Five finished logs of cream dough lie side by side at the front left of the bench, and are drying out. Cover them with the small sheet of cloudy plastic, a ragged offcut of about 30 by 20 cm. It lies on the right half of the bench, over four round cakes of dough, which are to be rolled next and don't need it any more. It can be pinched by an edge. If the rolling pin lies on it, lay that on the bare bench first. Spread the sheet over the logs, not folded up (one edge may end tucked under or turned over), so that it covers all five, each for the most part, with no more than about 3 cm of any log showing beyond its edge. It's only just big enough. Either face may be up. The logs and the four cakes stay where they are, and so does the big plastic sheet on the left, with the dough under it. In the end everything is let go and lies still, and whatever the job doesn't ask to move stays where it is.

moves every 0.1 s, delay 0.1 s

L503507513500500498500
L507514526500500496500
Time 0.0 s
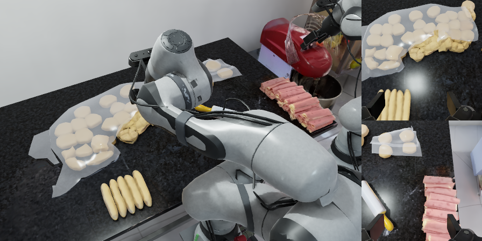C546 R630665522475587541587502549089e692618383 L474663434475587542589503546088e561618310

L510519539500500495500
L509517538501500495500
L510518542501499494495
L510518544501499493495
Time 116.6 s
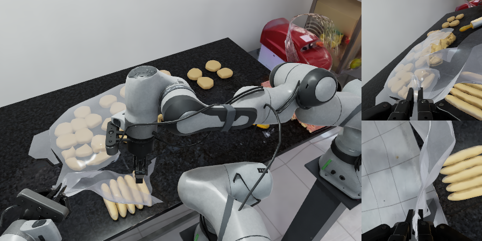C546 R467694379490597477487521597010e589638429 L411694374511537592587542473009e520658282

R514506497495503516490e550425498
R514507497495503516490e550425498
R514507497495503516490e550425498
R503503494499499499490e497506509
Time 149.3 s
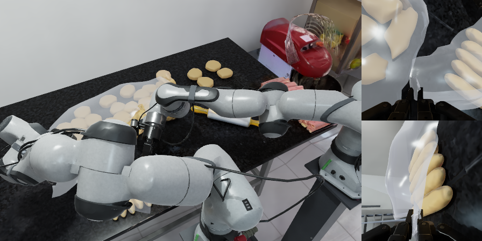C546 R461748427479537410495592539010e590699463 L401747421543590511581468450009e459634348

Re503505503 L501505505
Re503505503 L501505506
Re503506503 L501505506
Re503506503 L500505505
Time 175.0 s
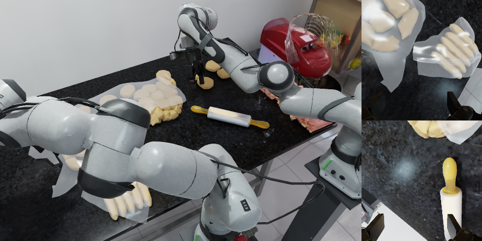C546 R520717517517584448545540579089e591672477 L388707414536593497585466459088e464624355

R509499511504503496500
R506500507502502498500
R503500503
hold
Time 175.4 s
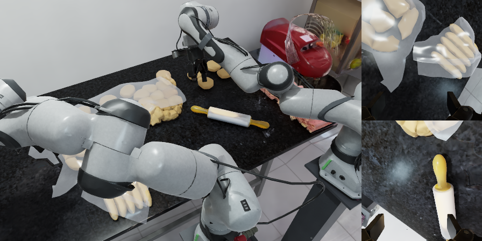C546 R523717520517585450549536579089e591672476 L388707414536593497585466459088e464624355

hold
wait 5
Re498488495
Re496477491
R496498499e497466489
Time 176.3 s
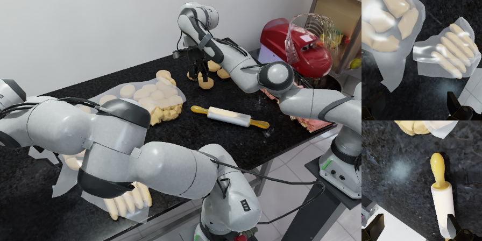C546 R524718521519585450550535579089e591671475 L388707414536593497585466459088e464624355

R492492495e500459492
R492487495e504456498
R493486496499498502500e508456503
R496490497499498502500e511460507
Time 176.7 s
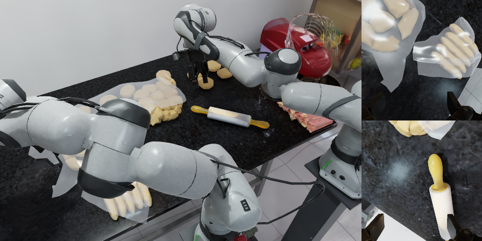C546 R523718520518585451551534579089e590662471 L388707414536593497585466459088e464624355

R500499498e513466509
R502507497e514472511
R503514496498500497500e515477513
R503517493499500497500e516480515
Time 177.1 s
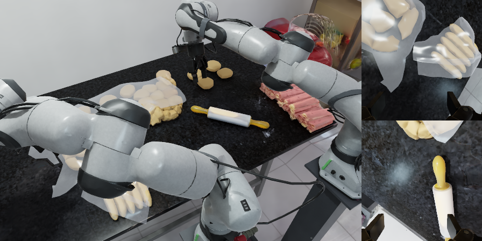C546 R522713521516586451548537580089e594650474 L388707414536593497585466459088e464624355

R502515493500500497500e517482516
R501511493e518482517
R500504491e513485510
R499500493
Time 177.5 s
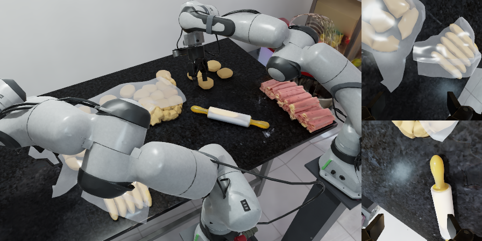C546 R523717521517585449550537578089e598646480 L388707414536593497585466459088e464624355

R500497497
R501497500
R501497503
R502498504
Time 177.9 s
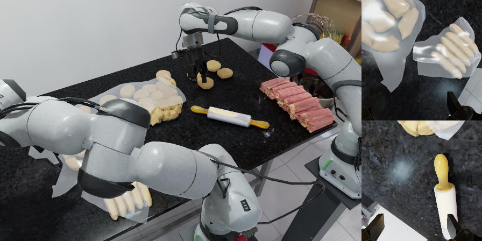C546 R522717519518585450549536579089e600643480 L388707414536593497585466459088e464624355

R502500505
R501501504
R500502503
hold
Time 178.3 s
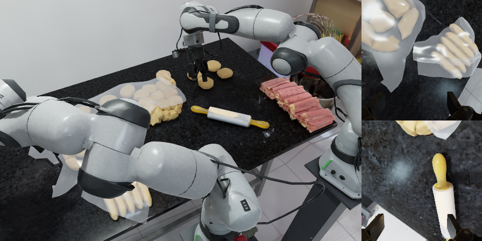C546 R523716520518585451549536579089e600642480 L388707414536593497585466459088e464624355

R498501500
R498501500
hold
R506501498503499501500
R513502495505498502500
R526501489509497503500
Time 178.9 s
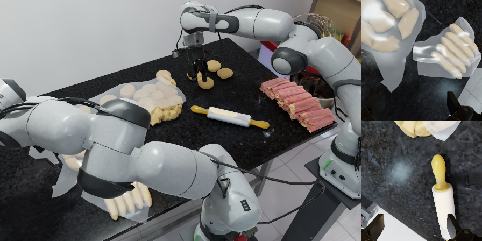C546 R522717520517586452550535579089e601640479 L388707414536593497585466459088e464624355

R528497487507496503500
R531493484506496503500
R541493481508495505500
R549496481511495506500
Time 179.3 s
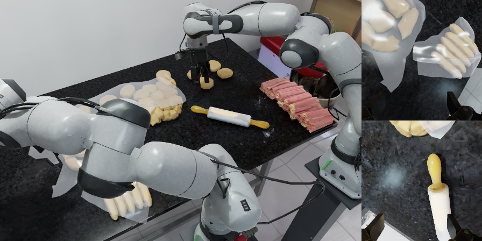C546 R526718519515590460548529583089e604628472 L388707414536593497585466459088e464624355

R548496480510495506500
R553495475511494506500
R556496475512494508500
R550496478511495507500
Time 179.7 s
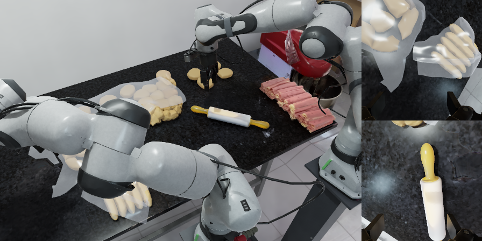C546 R535718516512595472544520587089e613613462 L388707414536593497585466459088e464624355

R552496477511495508500
R549496479511495508500
R546496481511496507500
R536495484507497505500
